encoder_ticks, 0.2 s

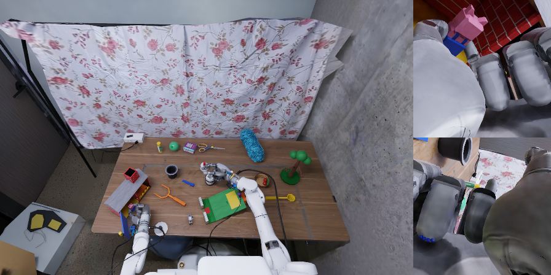R joints -41 -5 -13 -87 4 -19 38, 594 73 197, -20 98 -6, -82 -13 56, 46, tips -61 -140 231, -59 -195 231, -26 -143 131, -7 -150 124, 12 -154 121. L joints 90 41 0 -104 154 10 -14, 439 501 45, 49 87 -1, 87 -49 3, 23, tips -52 149 226, -53 181 226, -20 146 129, -1 149 124, 18 153 119. Camera -65 66 1251, 66 -1 -75, 0 -100 0
1582,1989,1903,1058,2092,1830,2475,46,-61,-140,231,-59,-195,231,-26,-143,131,-7,-150,124,12,-154,121,3074,2509,2053,867,3799,2158,1889,23,-52,149,226,-53,181,226,-20,146,129,-1,149,124,18,153,119

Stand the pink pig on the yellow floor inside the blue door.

1582,1989,1903,1058,2092,1830,2475,48,-61,-141,231,-59,-194,231,-26,-142,131,-7,-150,124,12,-154,121,3049,2516,2044,909,3784,2168,1918,0,-53,148,226,-53,181,226,-20,146,129,-1,149,124,18,153,119
